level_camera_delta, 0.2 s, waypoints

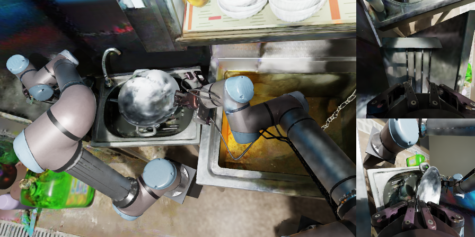R -193 826 372, -75 63 20, -61 -77 16, 6. L -839 960 548, -19 98 8, -33 2 -94, 45. Camera 1023, -21 91 35, 97 22 0

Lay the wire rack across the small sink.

R504500500500500500494 L497502503499498501501
